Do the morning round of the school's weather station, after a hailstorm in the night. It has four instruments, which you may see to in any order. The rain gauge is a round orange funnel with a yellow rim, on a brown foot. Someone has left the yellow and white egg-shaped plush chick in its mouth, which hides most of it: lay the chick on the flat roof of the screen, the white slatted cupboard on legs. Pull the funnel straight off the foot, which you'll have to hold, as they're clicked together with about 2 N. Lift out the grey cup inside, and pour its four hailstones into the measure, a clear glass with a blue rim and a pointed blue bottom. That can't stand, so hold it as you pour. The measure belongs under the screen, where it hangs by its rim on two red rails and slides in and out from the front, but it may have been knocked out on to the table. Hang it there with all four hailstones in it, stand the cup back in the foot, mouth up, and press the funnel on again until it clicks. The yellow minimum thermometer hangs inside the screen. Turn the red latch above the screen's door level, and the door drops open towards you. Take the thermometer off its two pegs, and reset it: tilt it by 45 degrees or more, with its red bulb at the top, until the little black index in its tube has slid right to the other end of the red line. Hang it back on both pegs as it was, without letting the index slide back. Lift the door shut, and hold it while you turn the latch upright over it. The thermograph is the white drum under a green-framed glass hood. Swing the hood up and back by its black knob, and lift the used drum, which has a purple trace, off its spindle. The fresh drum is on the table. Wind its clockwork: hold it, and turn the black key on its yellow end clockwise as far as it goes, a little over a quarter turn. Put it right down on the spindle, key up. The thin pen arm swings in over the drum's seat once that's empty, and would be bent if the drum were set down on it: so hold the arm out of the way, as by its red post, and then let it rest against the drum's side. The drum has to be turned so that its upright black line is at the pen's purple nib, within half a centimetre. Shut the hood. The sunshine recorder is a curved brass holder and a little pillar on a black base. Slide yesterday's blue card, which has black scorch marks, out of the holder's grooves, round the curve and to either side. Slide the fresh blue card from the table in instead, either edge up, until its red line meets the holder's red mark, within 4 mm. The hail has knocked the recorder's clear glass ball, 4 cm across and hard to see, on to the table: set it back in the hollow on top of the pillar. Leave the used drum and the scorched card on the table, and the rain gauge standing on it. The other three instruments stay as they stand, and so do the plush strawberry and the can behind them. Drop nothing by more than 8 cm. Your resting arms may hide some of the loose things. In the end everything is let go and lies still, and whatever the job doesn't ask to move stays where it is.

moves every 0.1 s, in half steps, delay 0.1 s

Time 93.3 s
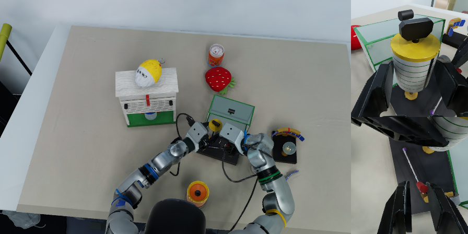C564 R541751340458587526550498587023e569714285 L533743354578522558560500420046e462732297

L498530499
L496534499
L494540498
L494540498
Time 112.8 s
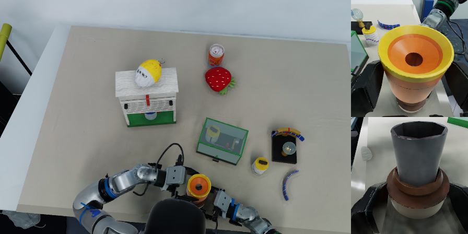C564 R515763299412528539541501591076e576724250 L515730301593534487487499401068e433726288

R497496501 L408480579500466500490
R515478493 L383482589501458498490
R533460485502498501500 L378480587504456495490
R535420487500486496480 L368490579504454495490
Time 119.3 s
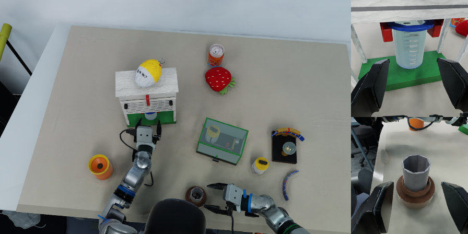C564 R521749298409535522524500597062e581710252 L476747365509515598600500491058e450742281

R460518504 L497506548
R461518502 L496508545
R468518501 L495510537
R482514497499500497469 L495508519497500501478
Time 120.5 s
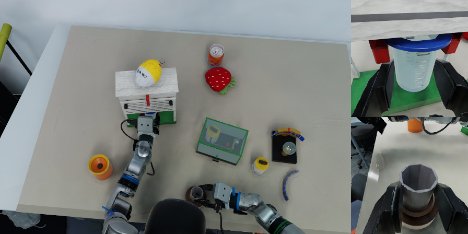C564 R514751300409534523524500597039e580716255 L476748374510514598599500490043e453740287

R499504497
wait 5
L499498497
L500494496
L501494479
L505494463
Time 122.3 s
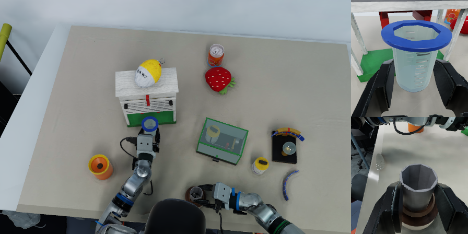C564 R514751300409534523524499597039e580716255 L477748356512516598599499488043e446744274

R503488499 L551490421479556475490
R503474499 L554488418476560472490
R501450498 L558488415474562471490
R498428506 L556490414474564471490
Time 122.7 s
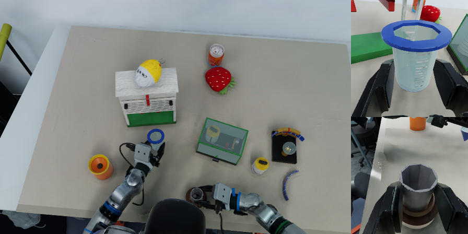C564 R514751299409537521523501597039e580714255 L484748343543525586590484459043e438741268

R504418512509498504490 L554492413474564471490
R513424516515494501490 L552492413473562471490
R534440528532480495490 L552492413472562472490e484486496
R548454537548466490490 L550492412472562472490
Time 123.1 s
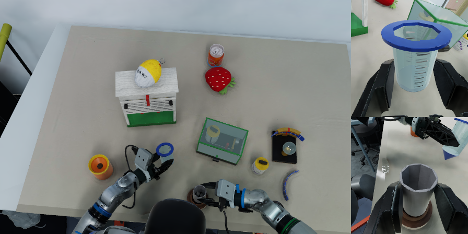C564 R516741299410538519520497598039e582707255 L493747329576527559565464433043e431736266

R546466549559460486490 L546496411471562474490
R535474549560458482490 L544496412471560474490
R512474554561458480490 L546498411469560474490
R496476556561458480490 L544500412469560474490
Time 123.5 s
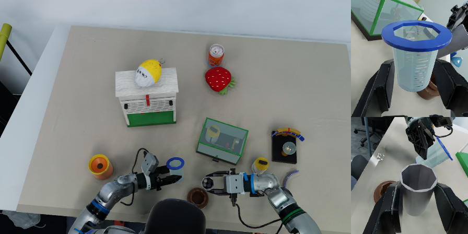C564 R522736306409542508494468595039e581709261 L502745314595521524531446422043e431735269

R471476560561458480490 L533500429474548479490
R456478560559460479490 L523502445480536486490
R432482562557460479490 L512500468486518491490
R415482566557460479490 L506500483491508495490
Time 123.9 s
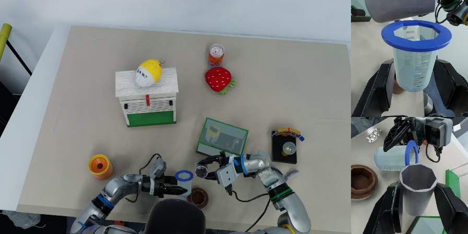C564 R515733316414551500465441573039e575714275 L507745304599512496505434425043e432735273

R428496544544470485490 L503498493
R452510520531482490490 L502498494
R482512502517494496490 L501496496
R489502496510496502490 L501496496
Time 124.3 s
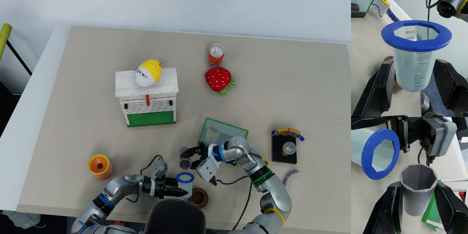C564 R504735322420559498448432552039e567716286 L507745303599511493503433426043e433735273

R495494496507498505490 L501498498
R497488501507498505490
R499484504507498505490
R499482504505498504490
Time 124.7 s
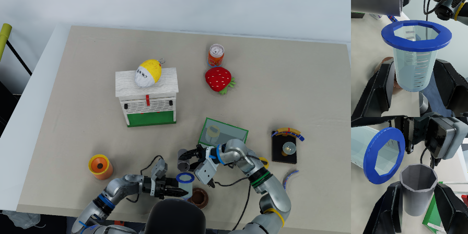C564 R503737321420560498447431550039e567717286 L508745302599510493502432426043e433736273

R499482504505500504490
R498482506505500504490
R497484503505500504490
R497486503504500506490
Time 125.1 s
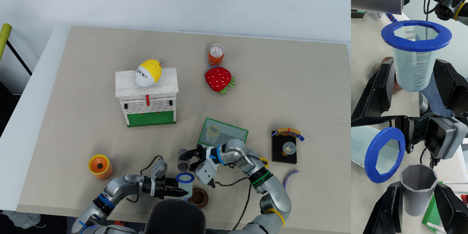C564 R504736321420560498447431549039e567716286 L508745302599510493502432427043e433736273

R497490501
R499494502
hold
hold
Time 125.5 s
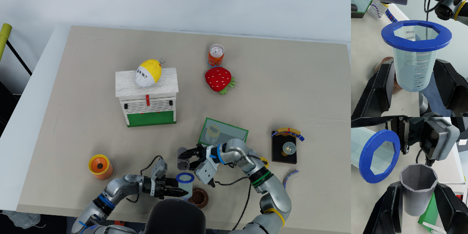C564 R503735321419558499448429548039e567716286 L508745302599510493502432427043e433736273

hold
R502498501506500500490
R503498499513500499490
R506498496530498499490
R508500495542498496490
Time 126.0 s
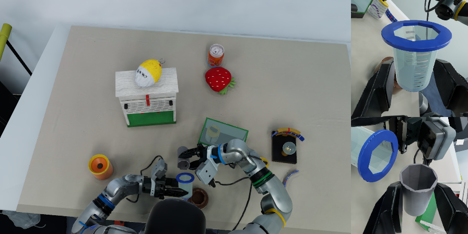C564 R503734321418557502449426545039e568716285 L508745302599510493502432427043e433736273

R507500494546498498490
R500498494544498497490
R499500491541498498490
R499500491541500498490
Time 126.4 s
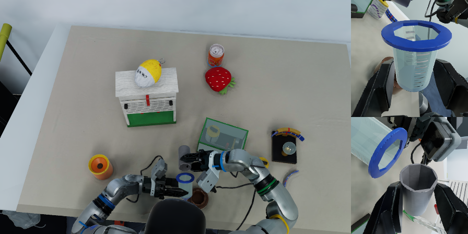C564 R504733320418555515449418526039e571717281 L508745302599510493502432427043e433736273

R501500492541500498490
R500498494541500498490
R500498494541500498490
R500498494539500498490
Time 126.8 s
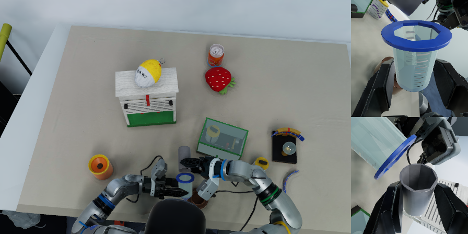C564 R504733319418550527450414507039e573719275 L508745302599510493502432427043e433736273

R500498494539500498490
R500498494539500498490
R502500494541500498490
R502498494541500498490
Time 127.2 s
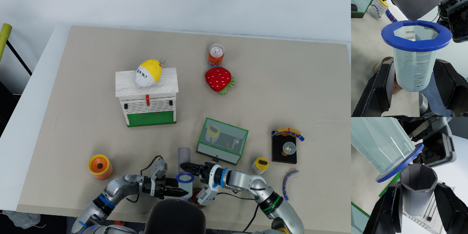C564 R504732317417542537450414487039e575721270 L508745302599510493502432427043e433736273

R502500494542502496490
R500498494540502496490e496526466
R500498494541502498490e494526466
R500496494541500498490
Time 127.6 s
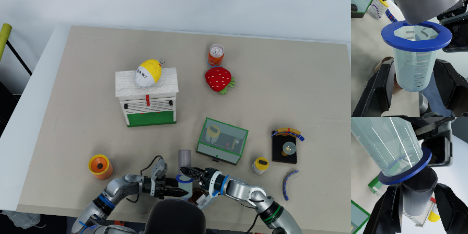C564 R504732316417533546450419469039e575724265 L508745302599510493502432427043e433736273

R500500494537500497490
R498498495532500499490
R497500497520500499490
R499502497511500498490
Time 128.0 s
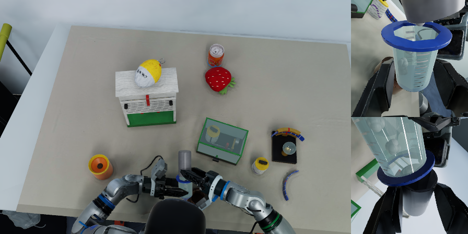C564 R504731315417524551450427454039e574727260 L508745302599510493502432427043e433736273

hold
R499504497
R498504495
R498504495
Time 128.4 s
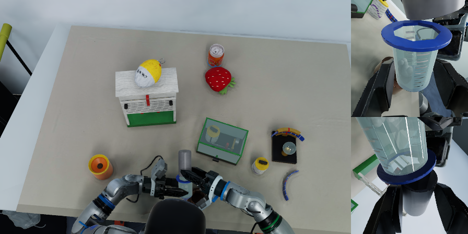C564 R504731315417522552450429451039e574727259 L508745302599510493502432427043e433736273

R499504497
R498504499
hold
hold
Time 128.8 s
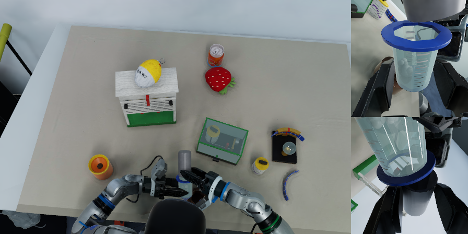C564 R504731315417522552450429451039e574727259 L508745302599510493502432427043e433736273

hold
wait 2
R500500504489500500490
R501498509480500501490
R500492517457500501490
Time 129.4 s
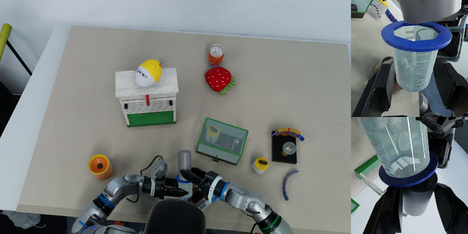C564 R504731315418524552449428453039e574727261 L508745302599510493502432427043e433736273

R500490523440500501490
R498488527427498500490 L482496508
R500490528420498502490 L464492516
R503492527418500503490 L453492534505490504490
